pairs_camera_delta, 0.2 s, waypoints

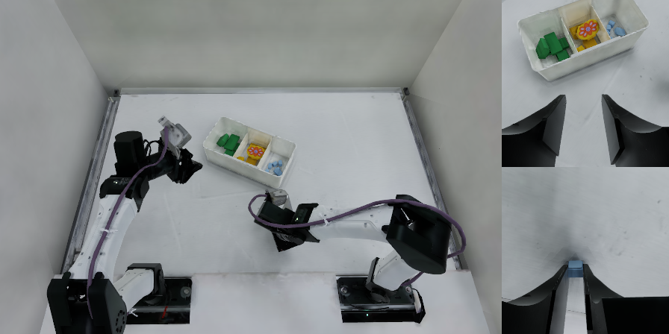R 95 221 973, -12 19 97, 94 -31 17, 14. L -156 -20 889, 70 -35 63, 67 63 -40, 41. Camera 969, 0 -52 -86

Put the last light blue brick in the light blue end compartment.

R: position x=+0 y=-12 z=-16 rotation rx=-0.1 ry=-0.1 rz=-0.5 grip=-14 | L: position x=+0 y=+0 z=+0 rotation rx=-0.1 ry=+0.0 rz=-0.1 grip=-1
